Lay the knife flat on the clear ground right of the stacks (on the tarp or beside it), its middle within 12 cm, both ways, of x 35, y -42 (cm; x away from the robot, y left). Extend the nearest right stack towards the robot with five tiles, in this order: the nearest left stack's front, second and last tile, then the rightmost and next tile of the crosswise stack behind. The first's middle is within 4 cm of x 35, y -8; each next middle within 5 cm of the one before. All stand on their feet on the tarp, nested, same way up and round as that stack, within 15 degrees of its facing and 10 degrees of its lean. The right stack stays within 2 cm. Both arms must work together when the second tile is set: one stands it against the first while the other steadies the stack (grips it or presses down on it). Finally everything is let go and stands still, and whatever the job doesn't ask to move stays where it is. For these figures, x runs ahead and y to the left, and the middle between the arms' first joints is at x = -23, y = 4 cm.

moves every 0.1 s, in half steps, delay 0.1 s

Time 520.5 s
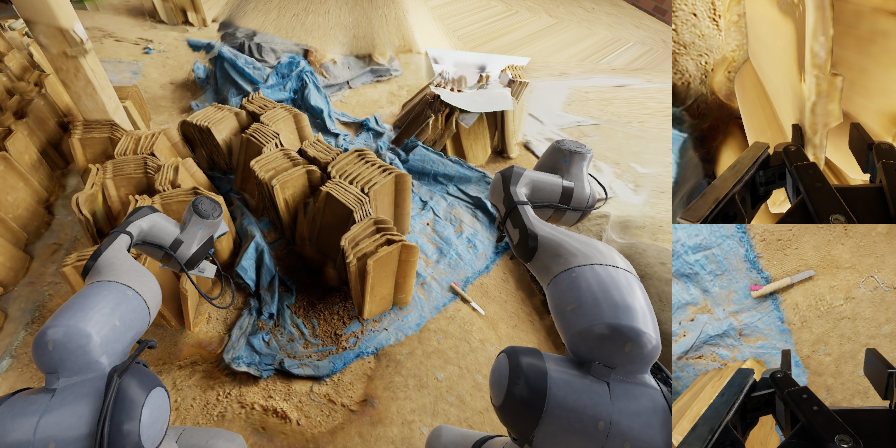C549 R617687382500600500530500405060e576617270 L380707390448584517414449495041e416616265

L489472477502500494500
L477478479501500490500
L471492481501500478500
L471502483501502472500
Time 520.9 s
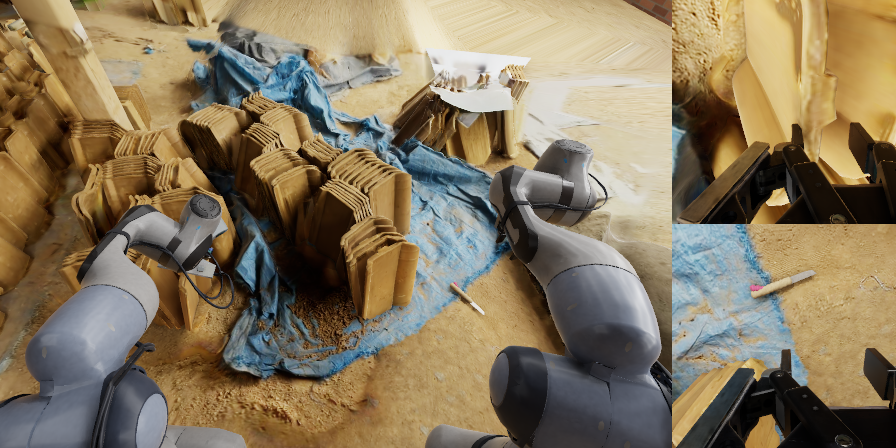C549 R617687382500600500530500405060e576617270 L379705390449584517414450493041e416616263

L477506485501504472500
L485512487501504472493
L495514488502506470493
L504514492503506472493
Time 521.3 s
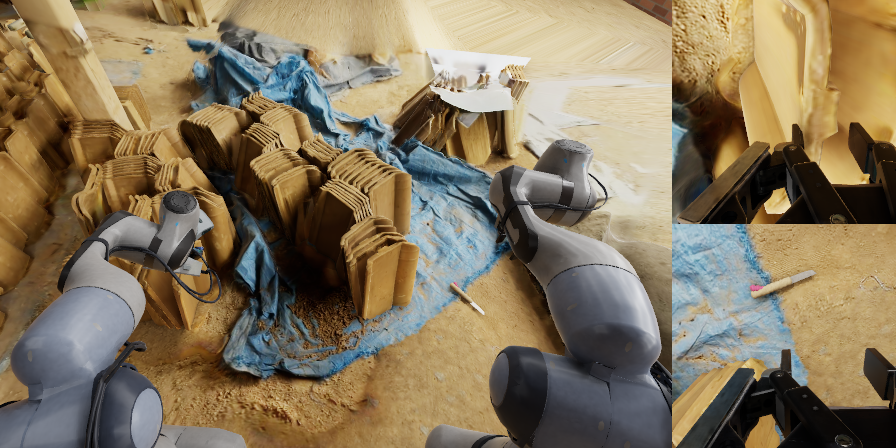C549 R617687382500600500530500405060e576617270 L374706389459590516409460492037e414616263

L506514492504506468494
L510516493504504464494
L510514495504504464488
L506512496504504468493
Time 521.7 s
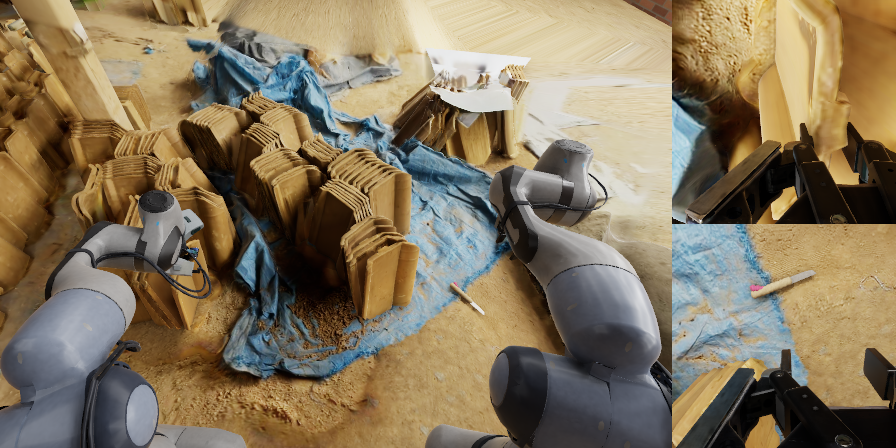C549 R617687382500600500530500405060e576617270 L374709387475595517403476492028e413617263

L506506500505506478491
L506502502505506486500
L508500504505504490500
L510500503504504492500
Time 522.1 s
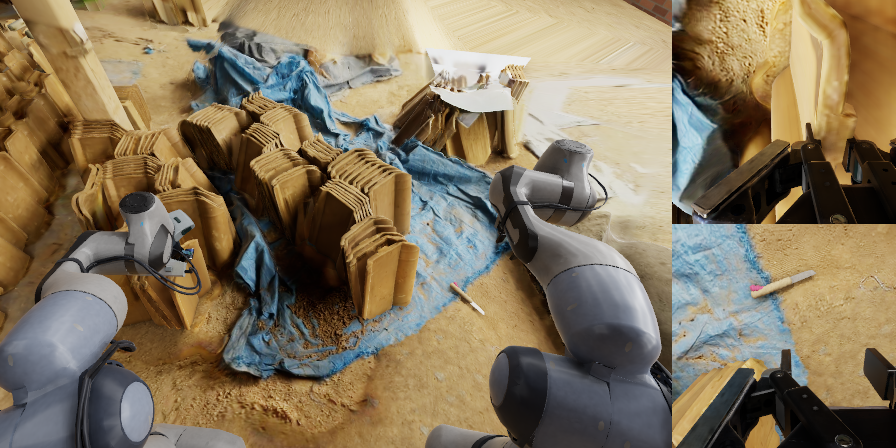C549 R617687382500600500530500405060e576617270 L373710387481597517402482492019e412617263

L510500503504504492500
L510498503504504494500
L506498504504504494500
L504498502
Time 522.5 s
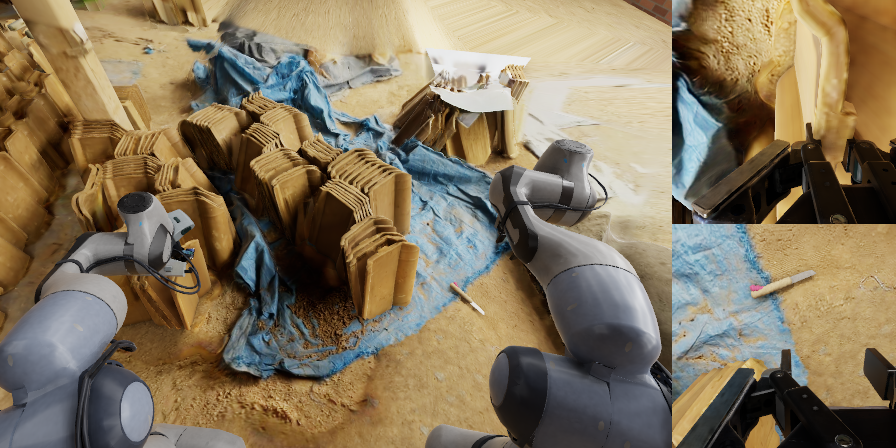C549 R617687382500600500530500405060e576617270 L374710387483597518402484493019e411617263

hold
hold
L502500498502500500482
L502500498500500500482
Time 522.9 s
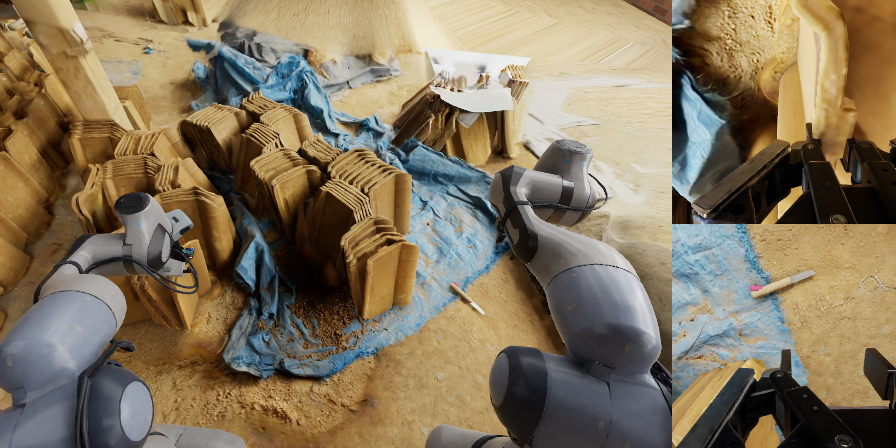C549 R617687382500600500530500405060e576617270 L374709388485597519401486494019e411617263

L502500496500500500482
L502500496500500500492
L502500496500500500492
L502500496500500500492
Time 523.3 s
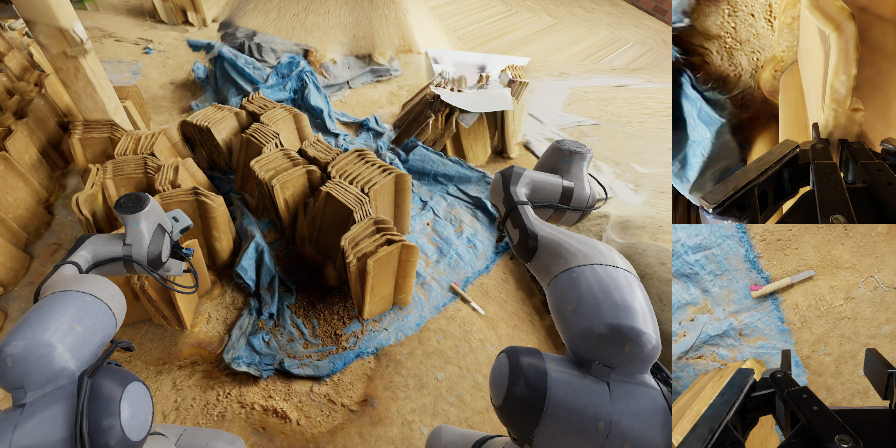C549 R617687382500600500530500405060e576617270 L375709388485597520401486494009e411617262

L502500496
L502500496
L502500496
L502500496
L502500496
L502500496
L502500496
L500500496
L500500496
L498500496
L498500496
L496500496
L496500496
L496500496
L496500498
L496500498
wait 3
L498492498
L500484498
L506460498498500498492
L510434499
